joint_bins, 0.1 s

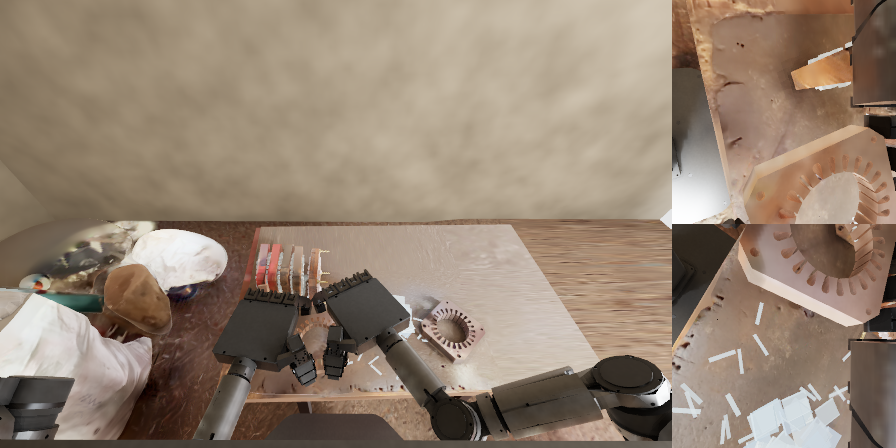R joints 139 -89 -29 76 -43 -66 -58, 324 -8 109, -13 11 -99, -95 26 15, 96, tips -96 1 163, -167 -132 143, -136 -146 148, -52 -80 41, -34 -101 43. L joints -108 -90 4 71 -112 75 -112, 309 87 102, -7 -17 -98, 86 49 -15, 99, tips -101 6 160, -161 145 140, -130 157 146, -47 84 40, -29 104 40. Torso joints 11. Base. Camera 33 0 758, 72 0 -70, 0 -100 1

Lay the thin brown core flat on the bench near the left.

128 128 128 128 128 127 127 128 128 128 128 128 128 128 128 128 128 128 128 128 128 128 128 128 128 128 128 128 128 128 121 128 128 128 128 128 128 128 128 128 128 128 128 128 128 128 128 128 128 128
